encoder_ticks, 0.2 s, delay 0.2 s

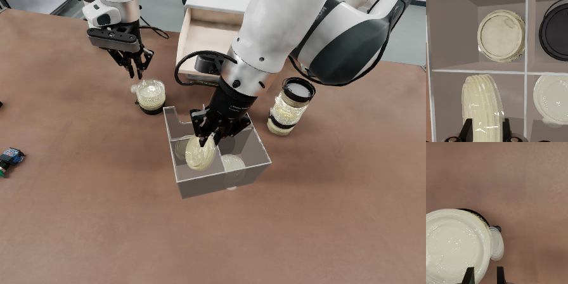R joints 4 -3 32 -145 1 143 36, 377 -261 129, 2 -2 -100, -1 -100 2, 24. L joints -26 52 -21 -60 9 123 120, 649 6 179, 8 -25 -96, -33 91 -26, 30. Camera 932 5 567, -59 2 -81, -9 99 9
2092,2012,2411,403,2056,3672,2459,24,1756,2638,1814,1367,2147,3443,3417,30

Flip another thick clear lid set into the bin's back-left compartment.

2083,2101,2398,432,2008,3714,2457,24,1723,2740,1829,1470,2165,3446,3415,0
